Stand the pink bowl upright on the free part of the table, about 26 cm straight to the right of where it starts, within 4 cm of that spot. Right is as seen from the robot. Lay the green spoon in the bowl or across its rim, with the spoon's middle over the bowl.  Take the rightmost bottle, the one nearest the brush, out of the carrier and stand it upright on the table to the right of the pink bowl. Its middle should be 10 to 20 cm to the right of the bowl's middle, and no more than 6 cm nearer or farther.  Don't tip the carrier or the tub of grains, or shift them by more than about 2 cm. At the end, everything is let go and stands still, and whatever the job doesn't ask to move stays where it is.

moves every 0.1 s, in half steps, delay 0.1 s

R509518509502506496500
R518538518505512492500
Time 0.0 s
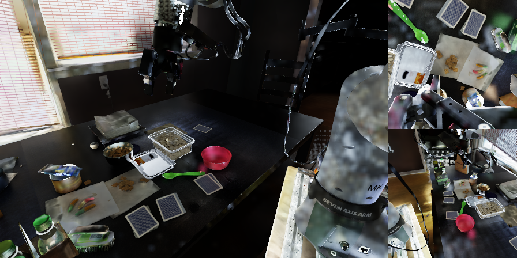C527 R476542376482597482455475414088e590446331

R537572536512524483489
R551602553516534478489
R562626566521540472483
R567638571521544470491
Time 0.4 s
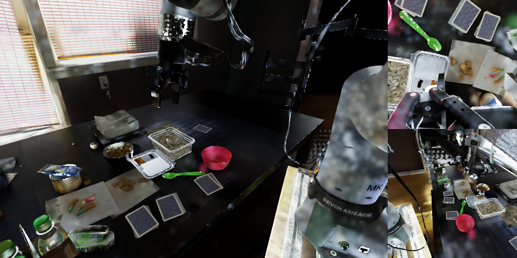C527 R482553382488599489442484420076e587446332

R569644571523546468485
R569644571523548468492
R569644569523548468485
R567644569521548470491
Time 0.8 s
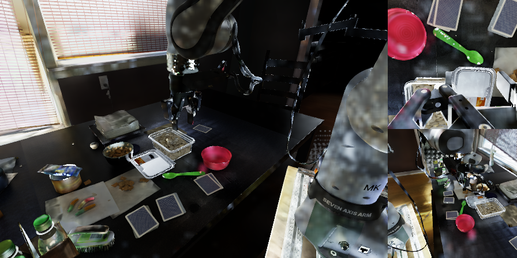C527 R493575392504600502424504435058e577447337

R562634562519544472487
R557626558519542474494
R542598544516534479492
R526572539512526485500
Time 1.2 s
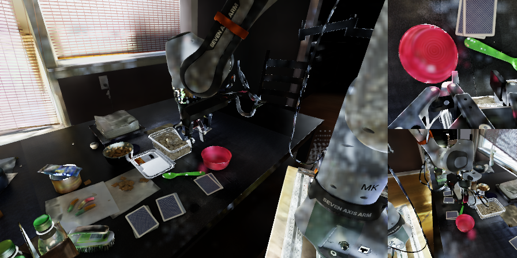C527 R504594398520598508414521453044e566449345

R509540531509516491500
R499516526506510497500
R496504522504506498500
R496498520
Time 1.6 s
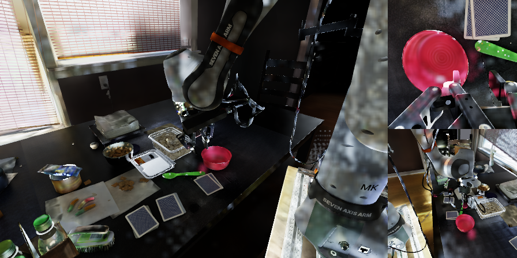C527 R506599400524597509412525459042e561451349

R498498518
R498498516
R501500514
R501500510
